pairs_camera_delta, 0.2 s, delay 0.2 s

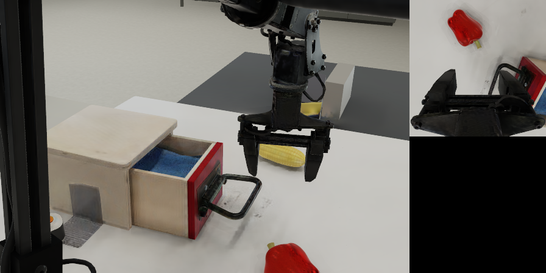R 86 31 535, -1 89 45, -99 -8 14, 56. Camera 399, 0 -90 -45

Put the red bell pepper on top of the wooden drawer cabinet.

position x=+8 y=+19 z=-18 rotation rx=+0.0 ry=-14.9 rz=-7.9
